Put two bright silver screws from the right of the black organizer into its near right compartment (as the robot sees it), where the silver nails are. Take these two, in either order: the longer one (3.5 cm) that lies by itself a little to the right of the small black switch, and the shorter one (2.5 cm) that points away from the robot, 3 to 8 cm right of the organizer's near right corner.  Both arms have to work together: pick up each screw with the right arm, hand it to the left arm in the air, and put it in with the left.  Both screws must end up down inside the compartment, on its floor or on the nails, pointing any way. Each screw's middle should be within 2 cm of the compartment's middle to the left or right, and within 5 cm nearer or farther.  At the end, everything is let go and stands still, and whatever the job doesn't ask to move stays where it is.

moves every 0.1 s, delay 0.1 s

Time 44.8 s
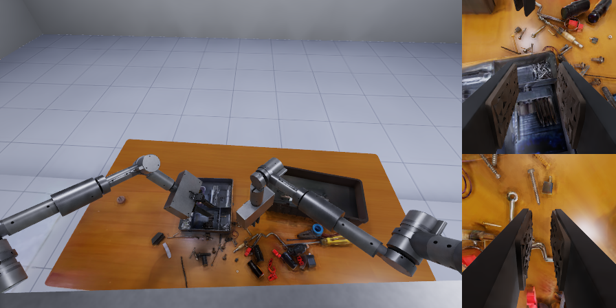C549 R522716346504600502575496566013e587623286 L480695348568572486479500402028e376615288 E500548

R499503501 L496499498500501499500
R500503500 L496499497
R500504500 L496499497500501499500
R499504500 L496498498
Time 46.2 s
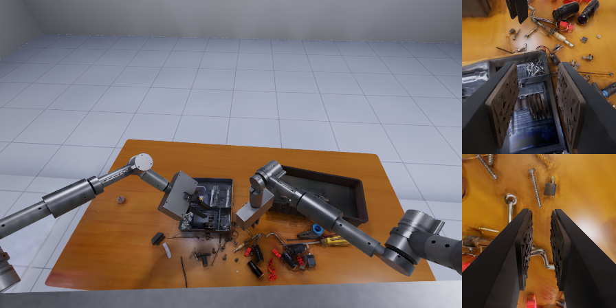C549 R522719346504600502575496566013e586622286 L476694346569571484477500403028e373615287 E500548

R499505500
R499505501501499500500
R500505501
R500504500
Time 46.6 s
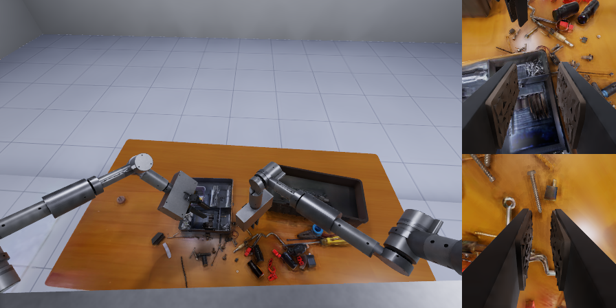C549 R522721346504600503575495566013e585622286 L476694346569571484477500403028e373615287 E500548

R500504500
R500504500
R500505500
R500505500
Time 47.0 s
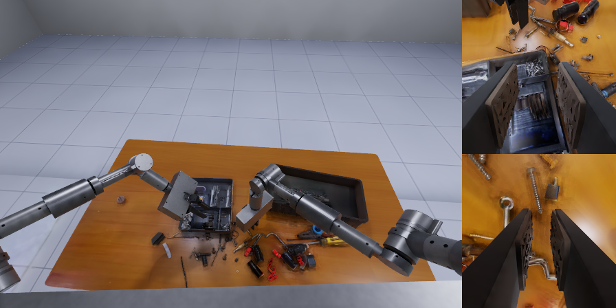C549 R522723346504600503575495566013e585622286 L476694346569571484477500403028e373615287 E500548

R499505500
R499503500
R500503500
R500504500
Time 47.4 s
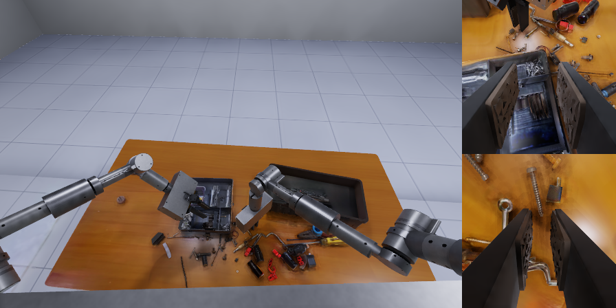C549 R522724346504600503575495566013e584622286 L476694346569571484477500403028e373615287 E500548

R500503500
R500502500
R500502500
R500502500
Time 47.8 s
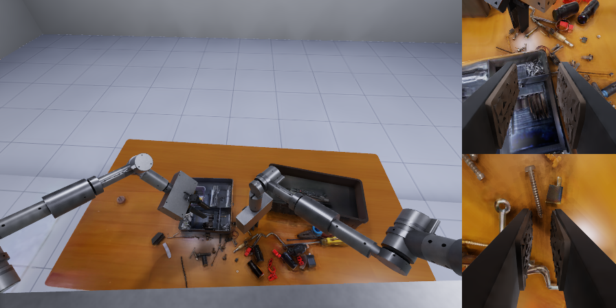C549 R522725346504600503575495566013e584622286 L476694346569571484477500403028e373615287 E500548

R499502500
R499502500
R500502500
hold
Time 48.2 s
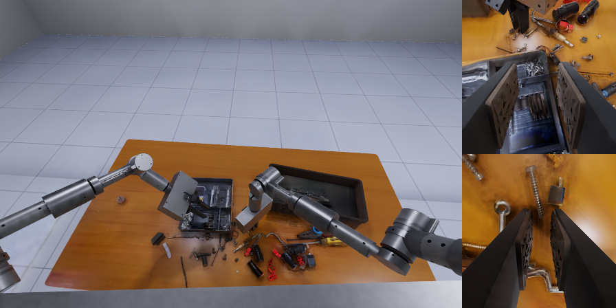C549 R522726346504600503575495566013e584622286 L476694346569571484477500403028e373615287 E500548

R500502500
R500502500
R500500500
R500500500
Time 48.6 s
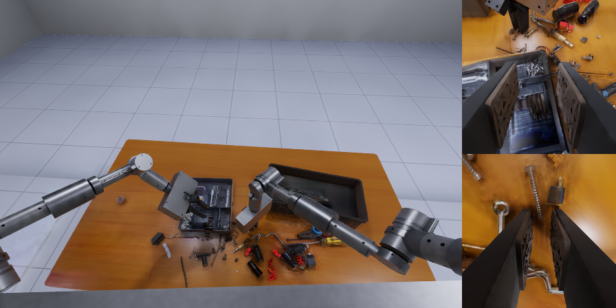C549 R522726346504600503574495567013e584622286 L476694346569571484477500403028e373615287 E500548

hold
hold
R500501500500500500495
hold
R500501500500500500491
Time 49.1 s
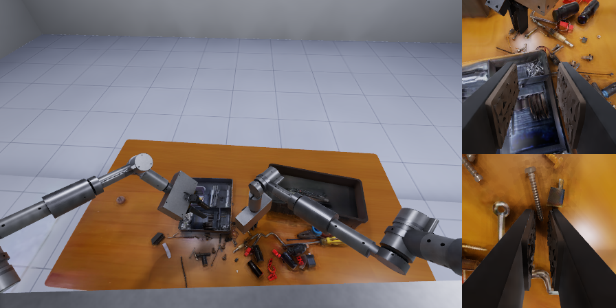C549 R521726346504600503574495567007e583622286 L476694346569571484477500403028e373615287 E500548

R500501500500500500493
hold
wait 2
R500494500501499501497
R500488500502498502497
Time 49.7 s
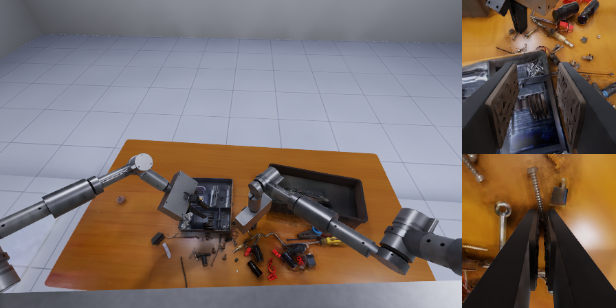C549 R521725346503600504574495567003e584622286 L476694346569571484477500403028e373615287 E500548

R501492500
R501493500503497503497 L502499501
R499489500505495505497 L504499501500501499500
R500488499505495506497 L505499501
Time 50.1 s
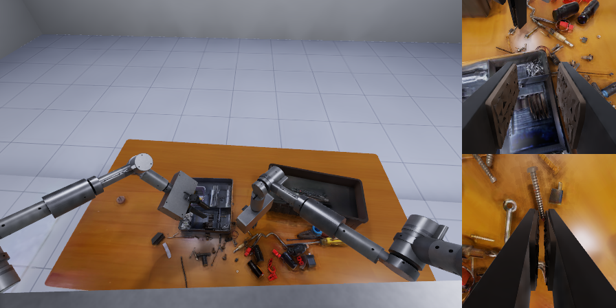C549 R521721346498600509571495570003e590624282 L476694346569571484477500403028e373615287 E500548

R500489500504496505497 L505499501
R500489500504496505497 L508497502
R498488500505495506497 L511496502500501500500
R499488499505495507497 L512496502
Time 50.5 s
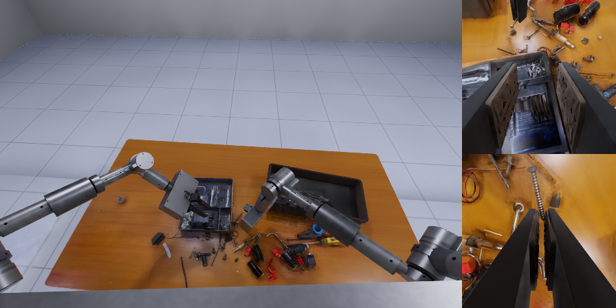C549 R520715346488598515566496575003e598627277 L478693347569570483476500403028e375615288 E500548

R500492500504496505497 L509497502
R498493500504496505497 L509497502500501500500
R494489500505494507497 L512497502
R495488499505494508497 L513496503500502500500
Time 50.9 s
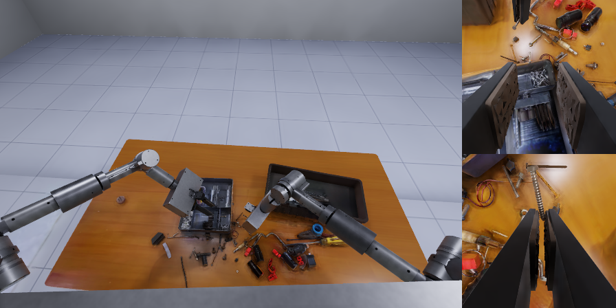C549 R519710346478595520560497580003e605628273 L482692348569570482475500403028e378614291 E500548

R495490499505494508497 L513496502
R494492499505494509497 L514496502
R493492499504494508497 L514498502500502500500
R493494499504494508497 L514499502
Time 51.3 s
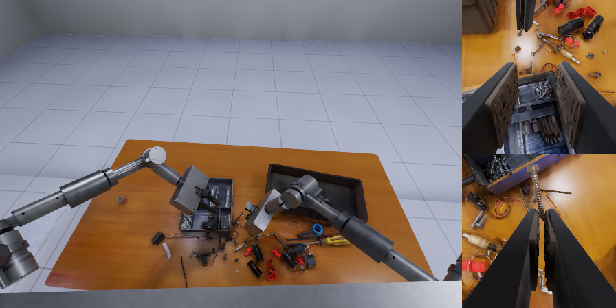C549 R516706346464590524553499585003e612628268 L488691349568570481473499404028e382614294 E500548

R492495500504493509497 L515498502
R493497499504494508497 L514498501500501499500
R494498500504495508497 L513500500
R495499499503495507497 L511501500500502500500
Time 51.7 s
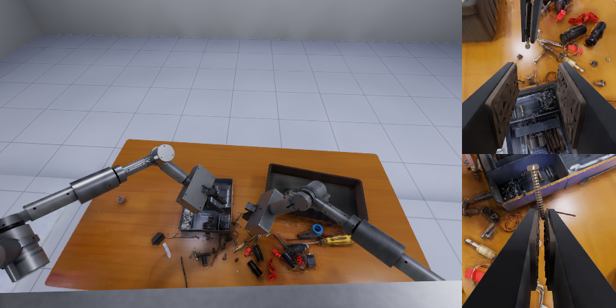C549 R512703346450583525544499590003e617628267 L493690349568570479472499404028e387613296 E500548

R496499499502496506497 L510501500
R496499499502496506497 L510501501
R498500500501498504497 L507501500
R499501501501498503498 L505502499
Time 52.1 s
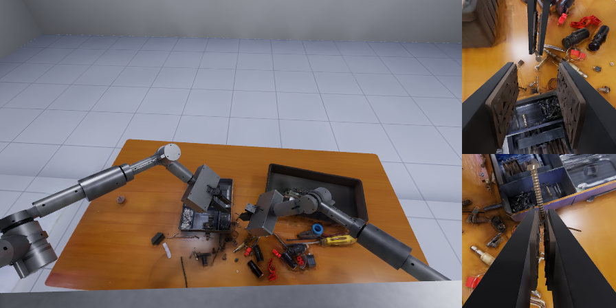C549 R511703345442578525540500592003e620627266 L497691349568570478470499404028e390613298 E500548

R498500500501497504498 L505503499
R499500500501497504498 L506503499500501500500
R499500500501497504498 L506503499
R499501500501498504498 L505503499
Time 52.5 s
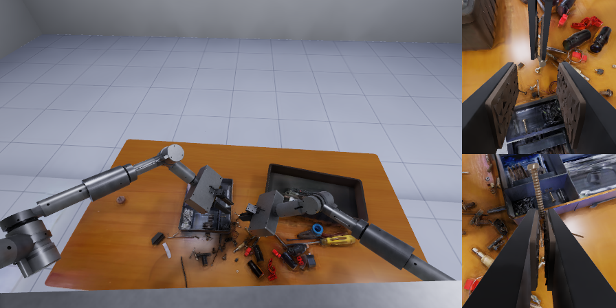C549 R509703345437574523535501594003e622627266 L499692349568570478470499405028e392613298 E500548

R499501501501498503498 L504503499
R499500501501498503498 L504502500500501500500
L503501500
L503502500
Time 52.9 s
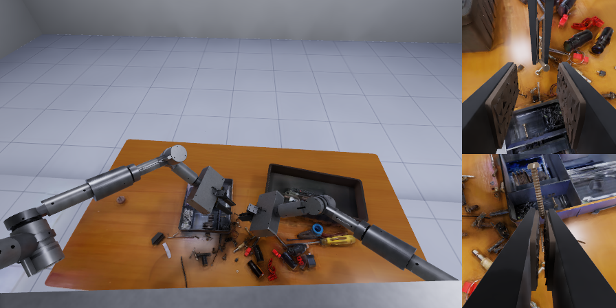C549 R509703345433571522532501595003e623626267 L500693349568570477469499405028e394612299 E500548

L503503499
L504503499
L504503499
L504503498e505503496
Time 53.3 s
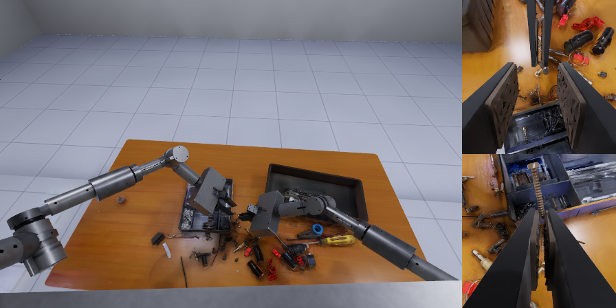C549 R509703345433571522532501595003e623626267 L501694348567570477469499405028e396612299 E500548

L503504498
L504504499
L502502500
hold
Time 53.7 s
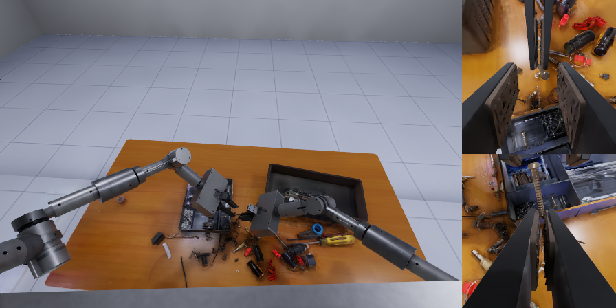C549 R509703345433571522532501595003e623626267 L503696348567570477469499405028e397613298 E500548

hold
hold
hold
L505504497500500500490
L509507494500500500490
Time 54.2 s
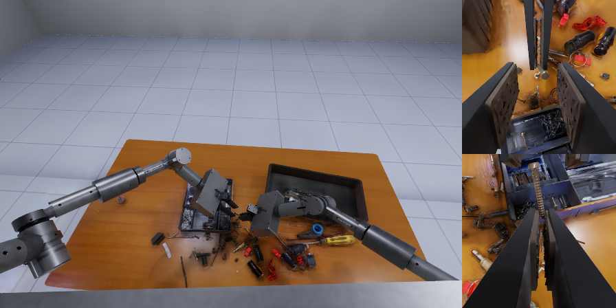C549 R509703345433571522532501595003e623626267 L503696347567570477469499405022e398613298 E500548

L508506494
L504503497500500500481
L501501499501500500481
L500501500501500500495
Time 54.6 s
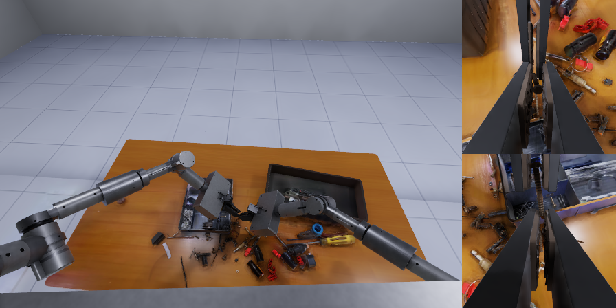C549 R509703346433571523533501594003e623626267 L506697346567570477469499405006e399614297 E500548

L500501500500500500495
L500500500500500500495
R500501500500500500514
R500500500500500500513
R500500500500500500505
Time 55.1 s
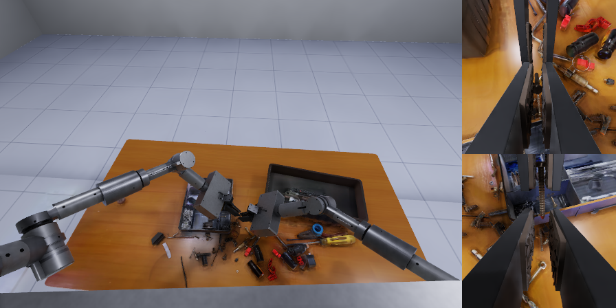C549 R509703345433571522533501595015e623626267 L506697347568570478469500405005e399614297 E500548

hold
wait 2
R505498498 L498498501
R510496496 L496496502
R513496495 L495496502
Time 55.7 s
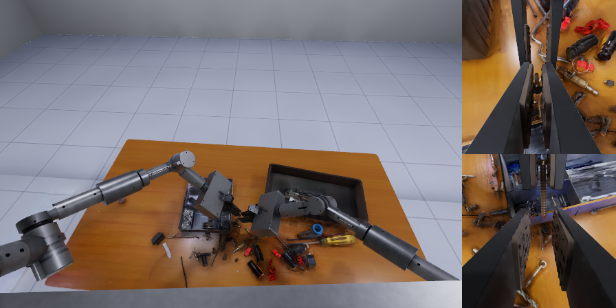C549 R511702344433571522532500595015e625626266 L507696346568570478468501405005e399614297 E500548

R511494496500500500540 L493499503500499501496
R510491498500500500540 L492501504501497503496
R510489499500500500540 L491502504501496504496
R510490498500500500523 L490502503501497504496
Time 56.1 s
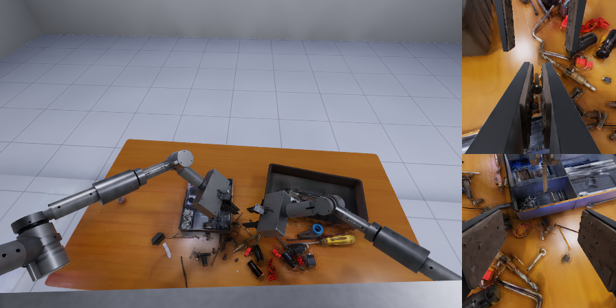C549 R515699343433571522532500595069e629625264 L504695347566572480471500404005e396614297 E500548

R507493498500500500509 L493501503501498503496
R507493499 L493504503502497504496
R509491499 L491506504502496505496
R510490498 L489507504501496505496
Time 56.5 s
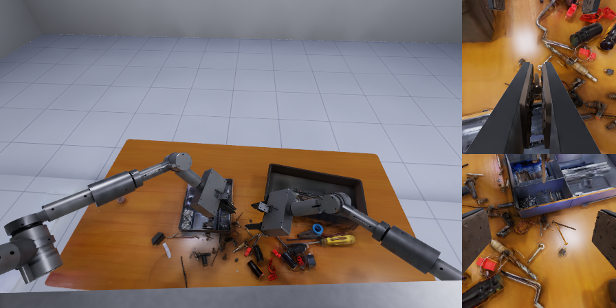C549 R519695343433571522532500595077e632624263 L500697349562577485476500403005e393614296 E500548

R509490498 L490506504501496505496
R507493498 L493505503501498504496
R507494499 L495506502501498503496
R507493499 L496508502501497504496
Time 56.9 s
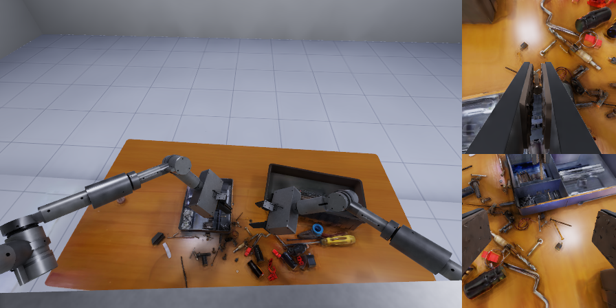C549 R522691342433571522532500595077e636623261 L497699350558580488481500402005e392614296 E500548

R507493499 L497508502501497504496
R506494498 L497507502501498503496
R506494499 L498506501501498503496
R505495499 L498506501501498503496
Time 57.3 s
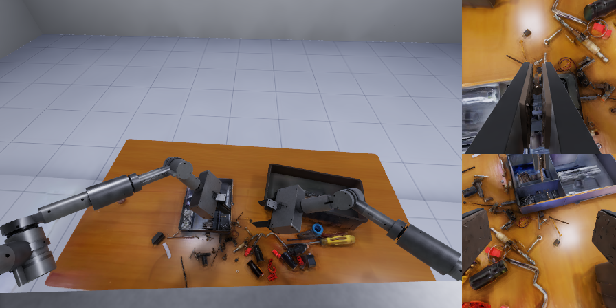C549 R524688342433571522532500595077e638622261 L495702351554584492485500401005e392614295 E500548

R505496499 L498505501501498502496
R503497499 L498504501
L499504500500499502496
L500505500500498503496
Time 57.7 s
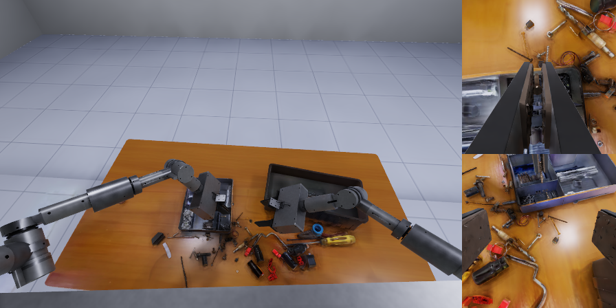C549 R526687342433571522532500595077e639621260 L494704352552585494487500401005e392614295 E500548

L500505501500498502496
L500505500500499502496
L499505500501498502496
L499505500501498502496
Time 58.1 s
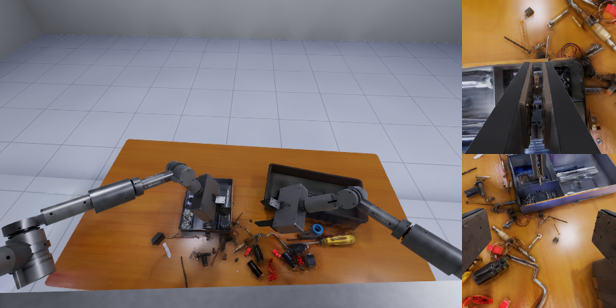C549 R526687342433571522532500595077e639621260 L493707352549587495490500400005e393615295 E500548

L500505500500499502496
L500505501500499502496
L500505501500498502496
L500504500500498502496
